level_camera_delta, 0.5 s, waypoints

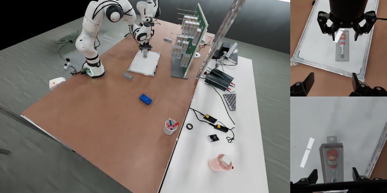R 42 805 1303, -1 97 24, -100 -1 0, 72. L 72 700 1422, -1 93 -37, -100 0 0, 75. Camera 876, 4 80 60, 100 -6 0

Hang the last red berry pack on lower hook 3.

R508534516500501499499 L500500500500500500501
